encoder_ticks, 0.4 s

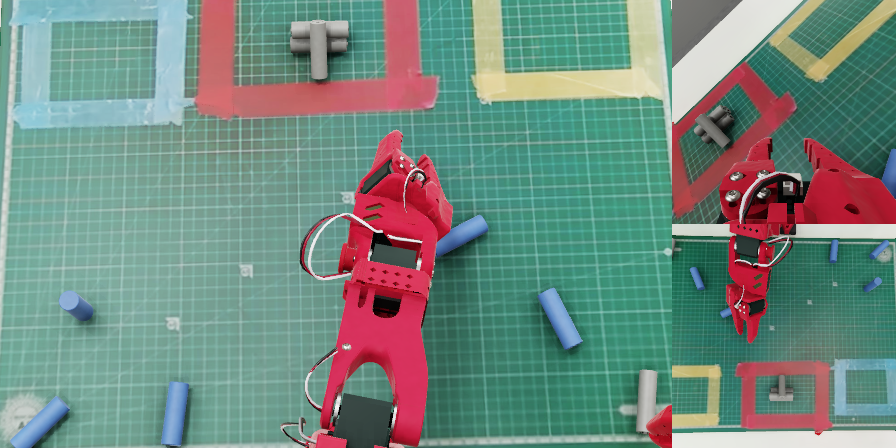R joints 11 -6 44 2 59, 273 -47 65, 75 -15 -65, -51 -74 -43, 24. Camera -10 1 871, 26 1 -96, 0 -100 -1
2175,1985,2547,2072,2719,24

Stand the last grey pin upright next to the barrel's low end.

2262,1862,2650,2135,2590,23
